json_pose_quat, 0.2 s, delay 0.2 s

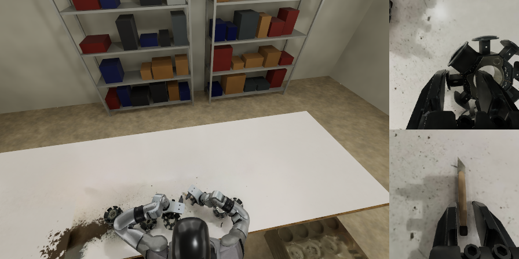R 291 11 17, 38 52 -77, 81 -59 0, 19. L 186 106 72, -7 -27 -96, -98 21 1, 32. Camera -101 -18 992, 70 0 -72, -2 -100 -2
{"right": {"position": [0.291, 0.011, 0.017], "rotation": [0.156, -0.837, -0.427, -0.305], "gripper": 0.019}, "left": {"position": [0.186, 0.106, 0.072], "rotation": [0.112, 0.624, -0.769, 0.083], "gripper": 0.032}}

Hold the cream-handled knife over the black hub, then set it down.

{"right": {"position": [0.288, 0.011, 0.013], "rotation": [0.159, -0.838, -0.429, -0.298], "gripper": 0.000}, "left": {"position": [0.185, 0.106, 0.022], "rotation": [0.101, 0.639, -0.759, 0.074], "gripper": 0.017}}
